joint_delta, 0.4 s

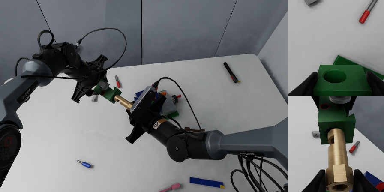R joints 58 109 -49 47 -34 -54, 327 39 165, 77 46 -43, 62 -70 36, 27. L joints -15 111 -87 -13 50 -57, 431 142 164, 26 -26 -93, 69 -63 36, 49. Camera 10 48 710, 55 -8 -83, -14 -99 0

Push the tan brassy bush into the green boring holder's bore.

R499505497511510490473 L500500500500500500456
